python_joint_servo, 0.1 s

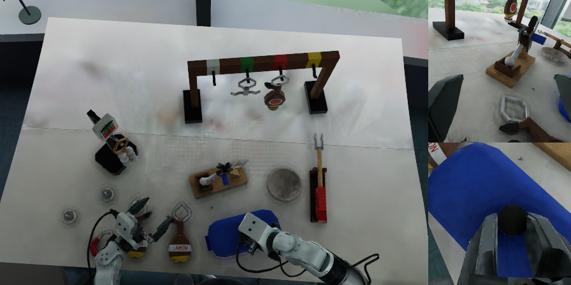R joints -41 -57 21 -40 76 73 -1, 236 -54 93, 30 57 -77, 89 -46 0, 24. L joints 8 33 21 -19 -40 23 -44, 278 180 104, 79 -61 -10, -58 -79 21, 82. Camera 73 27 1132, 37 1 -93, 6 -100 1
right.servo_j([-0.710, -0.996, 0.366, -0.694, 1.327, 1.276, -0.015])
right.gripper.move(0.024)
left.servo_j([0.133, 0.568, 0.361, -0.339, -0.706, 0.397, -0.775])
left.gripper.move(0.082)

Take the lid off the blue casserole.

right.servo_j([-0.708, -1.003, 0.365, -0.691, 1.323, 1.264, -0.006])
right.gripper.move(0.010)
